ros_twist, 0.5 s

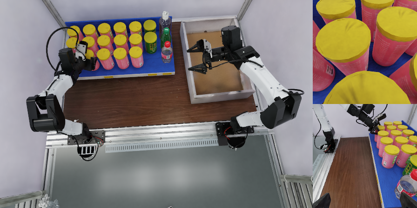R 266 -147 298, 6 94 -34, 100 -6 0, 90. L 417 359 139, 77 -27 -58, -33 -94 -1, 68. Camera -181 21 1031, 32 -1 -95, -6 -100 -1

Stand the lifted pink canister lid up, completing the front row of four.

right_twist: {linear: {x: 0.000, y: 0.000, z: 0.000}, angular: {x: 0.00, y: 0.00, z: 0.00}}
right_gripper: {position: 0.090}
left_twist: {linear: {x: 0.000, y: 0.000, z: 0.001}, angular: {x: 0.00, y: 0.01, z: -0.01}}
left_gripper: {position: 0.081}
